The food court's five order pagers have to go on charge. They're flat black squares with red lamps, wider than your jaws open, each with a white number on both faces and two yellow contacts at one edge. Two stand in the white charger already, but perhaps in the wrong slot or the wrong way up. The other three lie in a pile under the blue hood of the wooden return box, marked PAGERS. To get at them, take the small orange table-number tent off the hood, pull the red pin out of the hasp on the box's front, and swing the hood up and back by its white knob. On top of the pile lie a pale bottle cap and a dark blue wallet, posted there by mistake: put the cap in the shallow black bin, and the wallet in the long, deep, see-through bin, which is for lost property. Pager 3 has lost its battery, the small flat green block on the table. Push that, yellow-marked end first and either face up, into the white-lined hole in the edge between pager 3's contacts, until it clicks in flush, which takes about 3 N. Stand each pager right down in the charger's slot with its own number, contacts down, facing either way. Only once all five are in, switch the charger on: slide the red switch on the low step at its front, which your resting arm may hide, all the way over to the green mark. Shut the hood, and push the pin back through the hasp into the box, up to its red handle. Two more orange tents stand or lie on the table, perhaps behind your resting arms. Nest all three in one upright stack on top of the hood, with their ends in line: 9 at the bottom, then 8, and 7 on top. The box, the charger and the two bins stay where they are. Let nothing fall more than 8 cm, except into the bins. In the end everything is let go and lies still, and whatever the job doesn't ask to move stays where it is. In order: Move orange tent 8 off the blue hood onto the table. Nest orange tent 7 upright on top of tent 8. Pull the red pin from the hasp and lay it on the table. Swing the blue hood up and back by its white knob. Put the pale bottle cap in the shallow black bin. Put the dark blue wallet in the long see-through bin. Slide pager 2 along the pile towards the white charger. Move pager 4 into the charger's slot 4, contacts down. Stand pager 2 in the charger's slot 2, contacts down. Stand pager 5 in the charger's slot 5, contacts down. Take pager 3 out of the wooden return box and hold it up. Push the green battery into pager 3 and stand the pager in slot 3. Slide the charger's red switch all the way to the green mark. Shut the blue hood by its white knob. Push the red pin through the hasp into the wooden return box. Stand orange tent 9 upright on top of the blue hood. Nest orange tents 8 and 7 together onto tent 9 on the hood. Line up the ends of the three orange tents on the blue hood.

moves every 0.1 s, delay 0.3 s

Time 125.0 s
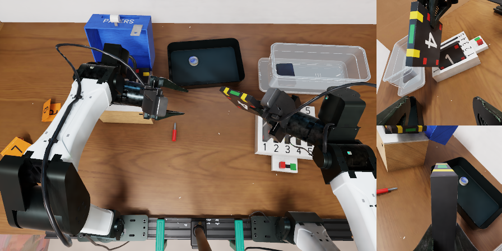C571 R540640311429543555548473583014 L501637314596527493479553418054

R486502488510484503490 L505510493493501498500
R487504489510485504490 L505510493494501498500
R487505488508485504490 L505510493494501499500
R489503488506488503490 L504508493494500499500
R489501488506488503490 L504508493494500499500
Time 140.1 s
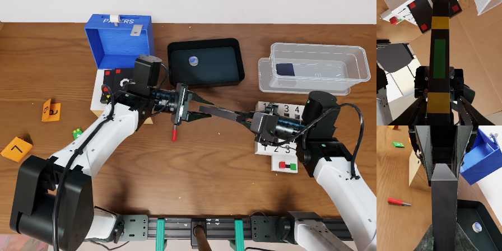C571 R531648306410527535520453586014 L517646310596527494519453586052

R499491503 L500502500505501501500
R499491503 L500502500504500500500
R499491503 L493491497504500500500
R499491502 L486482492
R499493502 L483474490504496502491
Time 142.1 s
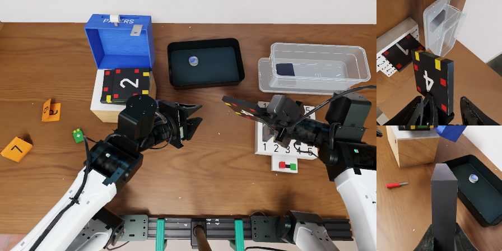C571 R545641307430549553552483584014 L507640307571543557493425565032

R536497506486524493490 L466520514510469511500
R537500506485525494490 L465520513510469512500
R537503506484525494490 L463519512510469512500
R537505505483525494490 L462519511510469512500
R538507505483525493490 L463521510510469513500
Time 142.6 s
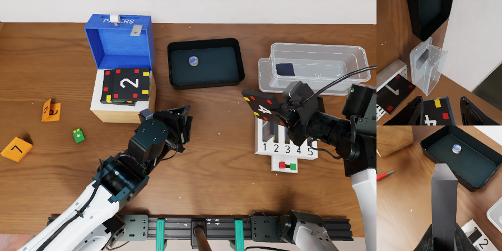C571 R555638308448563557571495570014 L500646310545539580487414550032

R539507504484525493490 L463523509510469513500
R539508503484525493490 L462523507510469514500
R539509502484525493490 L460523505509469515500
R539509502484525493490 L460522504509469516500
R539509501483525493490 L461521502509470516500
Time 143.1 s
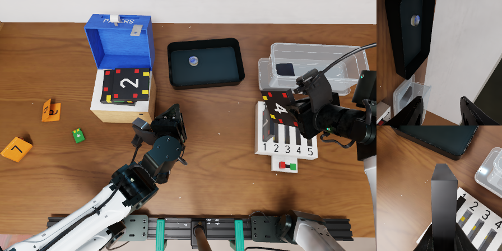C571 R566639309466578552587505549014 L492650313515528595483406530032

R539508500483525493490 L461521500509470516500
R539508500484525492490 L461521498508471517500
R539508499484524492490 L460521497507471518500
R539508498484524492490 L460522497506471519500
R540509498483524492490 L464520503501477518500
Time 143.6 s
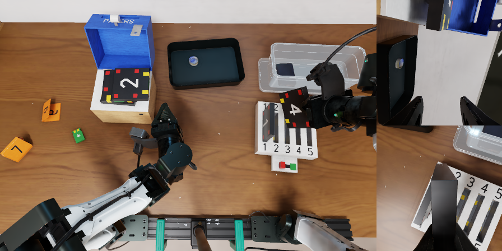C571 R577641310484591539598509520014 L482655317479509597486401507032

R539509498483524492490 L467520509495483519500
R533522499482519492490 L475511507495489513500
R527532500483514493490 L486507504496494508500
R521531497485509494490 L493505501497496505500
R516528496488506495490 L494504500498496503500
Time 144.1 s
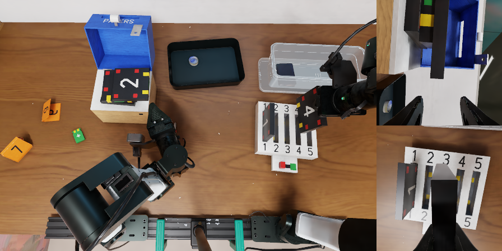C571 R585644312494597522600507496014 L473659319459499591498400498032

R513524495492504495490 L495504500498497502500
R511524495493503496490 L494504500499497502500
R510526491492502496490 L495503500499497501500
R508527488490501497490 L496503500
R508523487491501497490 L498501500
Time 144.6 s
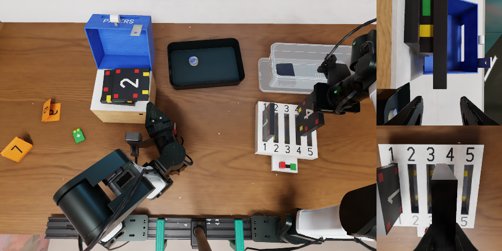C571 R588653315497599513599505488014 L472659320459500591501400500032

R508521488492501496490
R508520487493501496490
R509522487493501496490
R508522486493501497490
R508521486493501497490
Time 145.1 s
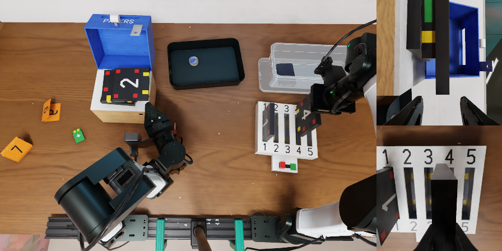C571 R589657315497599511599505487014 L471660320457500590502400501032

R508518486493501497490
R508516486493500497490
R508514486493500496490
R507514486494500496490
R508514486494500496490
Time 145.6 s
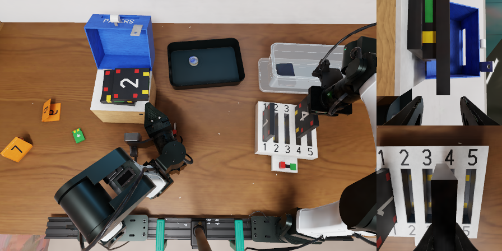C571 R589660315496599510599505487014 L471660320456500590502400501032

R508513486493501497490
R506508490495500497490
R505505493497500498490
R503504494
R502502497
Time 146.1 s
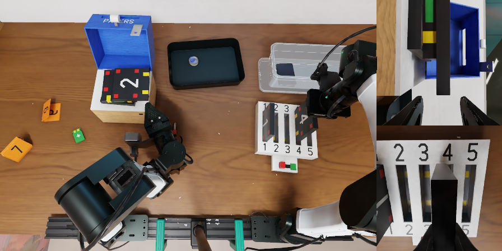C571 R589663313498600507599503487014 L471660320456500590502400501032

hold
hold
hold
hold
hold
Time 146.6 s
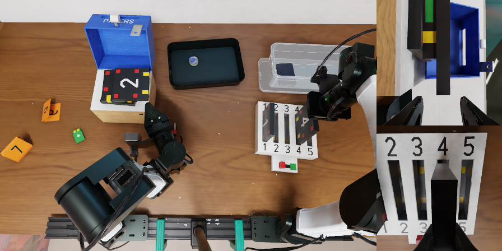C571 R590664312499600505599501487014 L471660320456500590502400501032

R500500500
R501502499
R502503499
R502504499
R501502501
hold
R500500502
R500500502
R500500502
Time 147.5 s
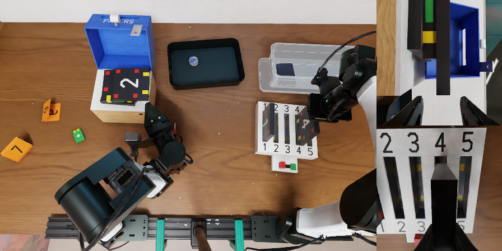C571 R591664311499600504599501487014 L471660320456500590502400501032

hold
R500501501
R500501501
R500503500
R500505500
R500505500
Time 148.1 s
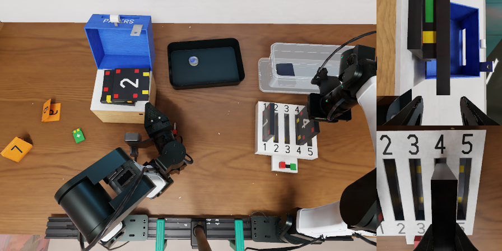C571 R591665311499600505599501487014 L471660320456500590502400501032

R500505500
R500504500
R500503499
hold
hold
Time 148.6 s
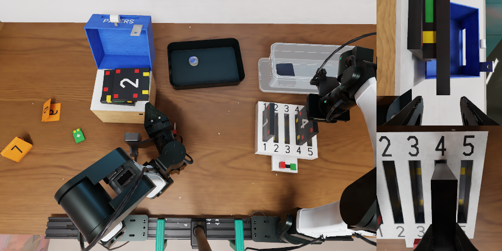C571 R591667312499600505599502487014 L471660320456500590502400501032

hold
R499501502
R499502504501500499490
R499504506
R499506506502500499490
R499507504
R499507503
R500506502502500499490
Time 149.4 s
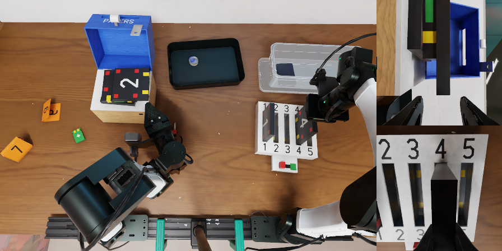C571 R591668312499600507599502487014 L471660320456500590502400501032

R500506501504500499490
R499505499506500499490
R498502498507500499490
R498501498507500499490
R498499498506500499490
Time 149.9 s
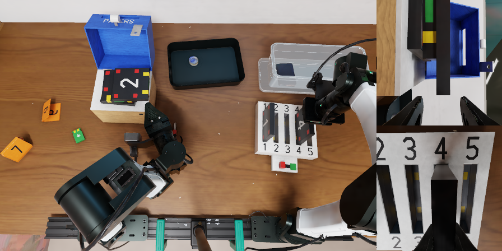C571 R591672312500600508599501487014 L471660320456500590502400501032

R499498498505500500490
R499500498504500500490
R499502498
R499502499
hold
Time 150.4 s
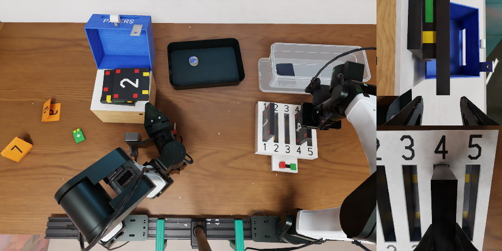C571 R591675311501599514599501487014 L471660320456500590502400501032

hold
hold
L498500505
L496500510
L494500515
L495501517
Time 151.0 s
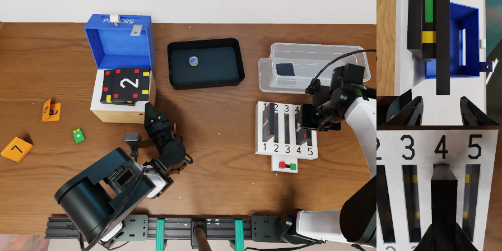C571 R591675311501599515599501487014 L470659320455500590502400501032

L497502516
L499504514499503502500
L500505511499503502500
L500507510498502502500
L501507510498502502500
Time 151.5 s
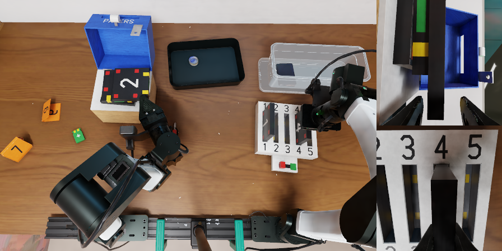C571 R591675311501599515599501487014 L467658325454499589500400499032

L500507510498502502500
L500508510498502502500
L501508507498502502500
L503508504497502503500
L503508503497501503500
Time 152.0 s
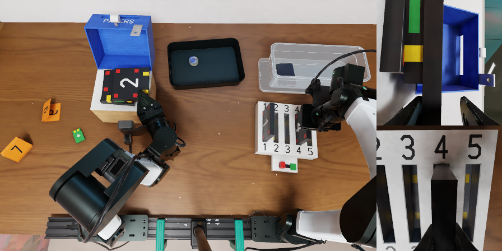C571 R591675311501599515599501487014 L465657329455499589500400499032

L502508502498501502500
L502507502498501502500
L502508501498501502500
L502506501498501502491
L501503501499500501491
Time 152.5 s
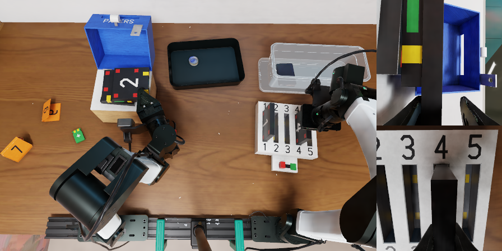C571 R591675311501599515599501487014 L466658329455499589500400500032

L501501501500500500482
L500500500500500500484
L500500500500500500488
L500500500500500500489
L500500500500500500494
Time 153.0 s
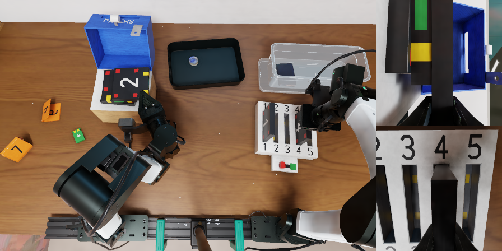C571 R591675311501599515599501487014 L466660330456500590502400501014

L500500500500500500494
L500500500500500500494
hold
hold
hold
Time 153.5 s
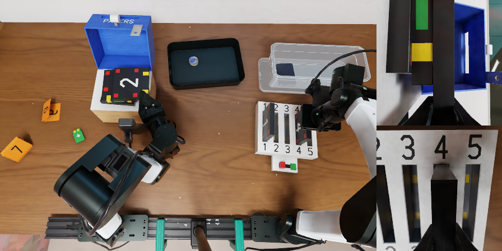C571 R591675311501599515599501487014 L466660330456500590502400501014

R499501500500500501514 L501496499
R499501499500500501511 L502492499
R499501499500500501508 L511484498
L520476495
R499490501 L527472493502502500490
R499481501 L530469490503502501490
R498466503 L519476490501504506490
R499451510504501500500 L510484490499506510490
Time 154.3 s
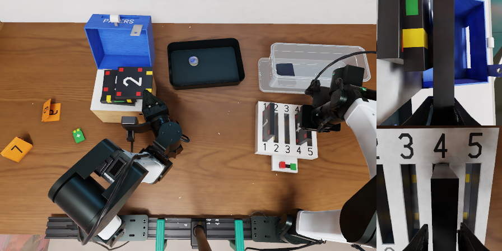C571 R590676309500599513599501487025 L473656330459501591505400504014

R500448514507501499500 L504488492498506511490
R488451514507505503530 L503493491497509514490
R476455512506510507530 L505495490496512517490
R477464512506510507516 L504496491497511514490
R470466513506513509500 L506495493497512515490
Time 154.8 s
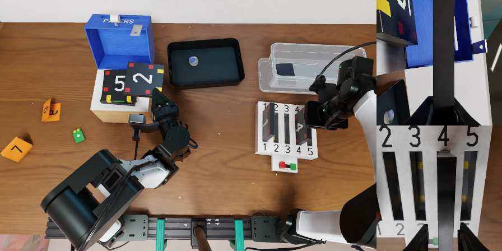C571 R590665308498600510599503486039 L477652328465499593516401505014

R465465511504516511500 L507494494497513516490
R470469511504514510500 L505494494498510513490
R468468512504515511500 L506494495499511515490
R464468510503517513500 L508497495499512517490
R469472510503514511500 L506497496500510514490
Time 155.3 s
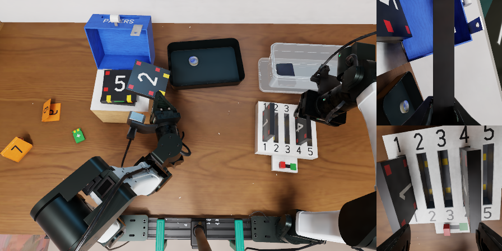C571 R579655310489599511595514472055 L479652326479499598536407507014

R467471509503515512500 L509495496501511515490
R464469508502517514500 L510494497501512517490
R468472508502514511500 L508496497501510515490
R466470507501515513500 L510495497502511515490
R463468507501516514500 L512494497503512517490
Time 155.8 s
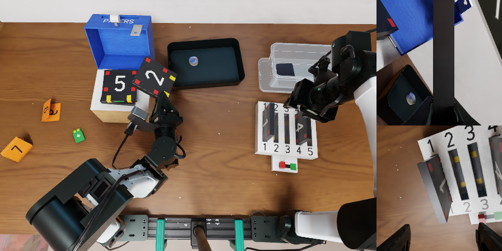C571 R569648312479597514586526456055 L482652326492498600553416502014

R468471507501514512500 L509496497502510514490
R466471506501515513500 L511497497502511516490
R463468505500516514500 L512497497502512517490
R468471505501513512500 L510497497502511514490
R466468505501515513500 L511497496503512516490
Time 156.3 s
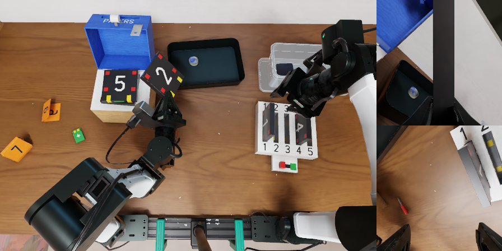C571 R558641314468593518573536442055 L486651327506497600568427494014

R464466505501517514500 L512497495503513517490
R468468505502514512500 L510496495503510514490
R468471504502514512500 L511495493505511515490
R467473505502514512500 L512495493506513517490
R470483505502511510500 L513495492508515520490
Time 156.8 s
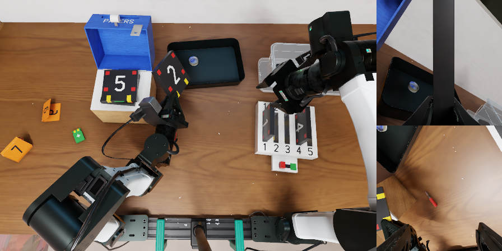C571 R545635317459588522556544430055 L490652327520498598580442483014

R477493503501507507500 L515494490509516520490
R487497499500505504500 L516494487511516520490
R492498495499502502500 L516493486512517520490
R494495495 L515494486513517521490
R494494496 L515496485513517521490
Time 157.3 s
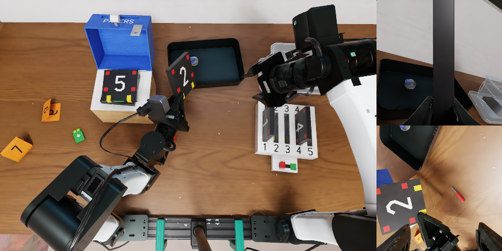C571 R537633321454584529543550425055 L495652326537498593586463465014

R494493496 L516495485513517520490
R494494495 L516495484514517520490
R496494496 L516494486515517519490
R498495497 L516494487516517519490
R500498499 L518493490516517518490
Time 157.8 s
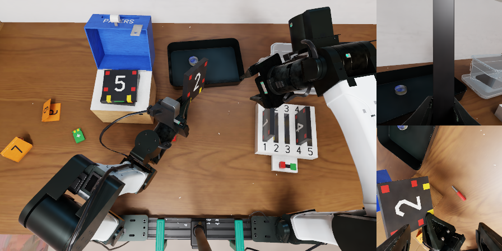C571 R535632320453584529542550424055 L502652323557498582582494443014

L519492492517517517490
L521489496519517515490
L520490498519517514490
L516494498514513510490
L514495497513511509490
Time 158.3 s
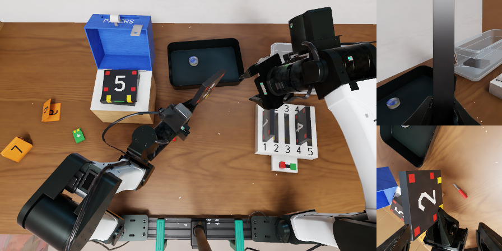C571 R535631319453583530542551425055 L507652321571499570569520430014

L513495498512510508490
L512494500512510507490
L510494501510508506490
L510495500509508506490
L510495500510508506490
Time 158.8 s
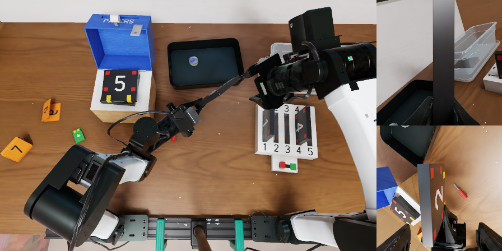C571 R535631319453583530542551425055 L512651321581499559554539426014

L508495501509507505490
L506496500506505503490
L503496500503503501490
L502495500
L501495501
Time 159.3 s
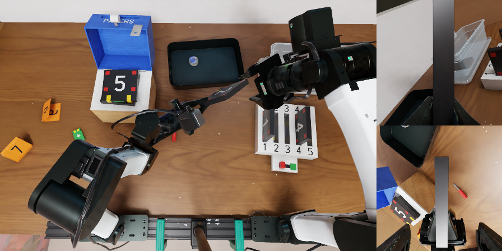C571 R535631319453583530542551425055 L515651321586500551544550426014

L501495502
L501495502
L500496501
hold
hold
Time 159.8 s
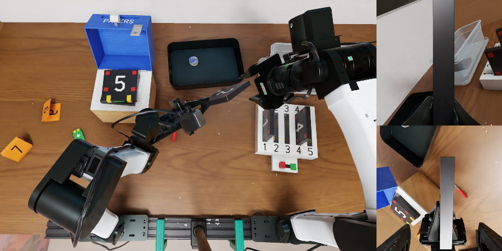C571 R535631319453583530542551425055 L516651321587500550543551426014

L500498500
hold
R498507502 L500498500
R495514504500501500500
R492522505
R490524505498501499500
R492522504497501498500
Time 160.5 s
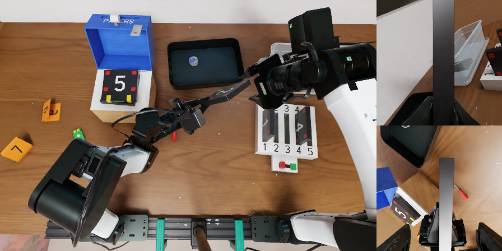C571 R535633320453583531542552425055 L516651321587500550543551426014

R494520505497502498500
R495520506497502498500
R495520505496502498500
R496518504497501498500
R496516504497501498500
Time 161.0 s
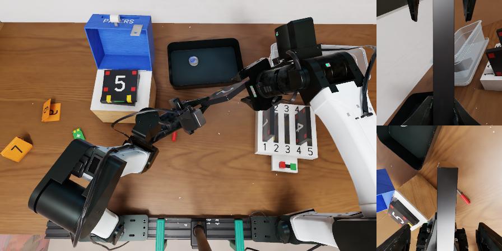C571 R531640322452582530542552425055 L516651321587500550543551425014

R498510502498501498500
R499505501499501498500
R500503501
R500502501500501499500
R500501501
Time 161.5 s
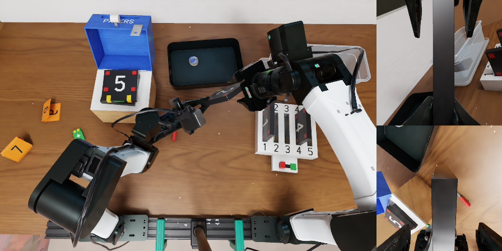C571 R530642323453583530542551425055 L516651321587500550543551425014

R500500500
R500500500501501499491
R500500500501501499491
R500500500500501499482
R500499500500501499482
R500499500501501499482
R500499500501500499482
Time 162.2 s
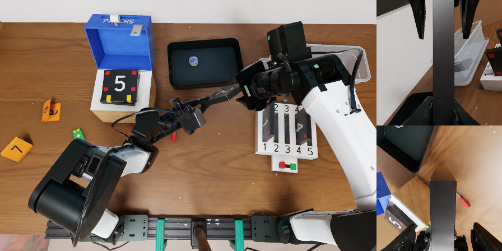C571 R530643323453583530541551424040 L516651321587500550543551425014

R500499500501500499483
R500498500501500500487
R500499500500500500489
R500498500500500500494
R500498500500500500494
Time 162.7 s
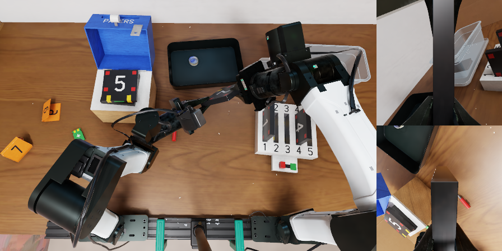C571 R530643323453583530541551424014 L516650321587500549543551425014

R500498500500500500494
hold
hold
hold
hold
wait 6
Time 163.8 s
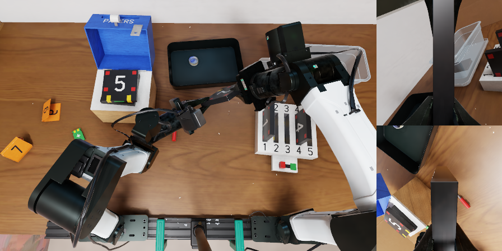C571 R530643323454583530541550424014 L516650321587500549543551425014

hold
L500500500501499500540
L500501500501500500540
L500502500500500501526
R499499502 L500505500
R499499502 L500505500
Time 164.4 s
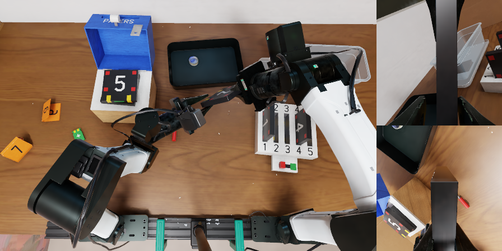C571 R530643322454584530541549424014 L516649321587498549543552426052

R499499502 L500504500
R499499502 L500504499
L492504494
L484503490
L471505483497499501491
